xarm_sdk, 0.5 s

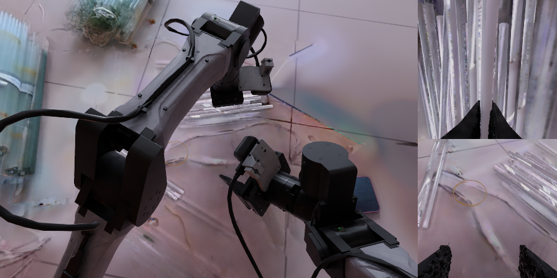R 288 -72 89, 56 65 -51, 79 -61 8, 55. L 485 -72 41, 23 -12 -97, -97 -9 -22, 7. Camera 122 -7 581, 42 -3 -91, -3 -100 2
right.set_servo_cartesian([287.9, -72.2, 89.1, 171.5, -58.8, 59.6])
right.set_gripper_position(494)
left.set_servo_cartesian([484.6, -72.3, 40.6, -166.9, -7.7, -86.4])
left.set_gripper_position(66)

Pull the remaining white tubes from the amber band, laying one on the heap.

right.set_servo_cartesian([287.9, -72.1, 89.2, 171.5, -58.9, 59.6])
right.set_gripper_position(490)
left.set_servo_cartesian([491.1, -73.9, 30.5, -165.6, -7.3, -85.9])
left.set_gripper_position(62)
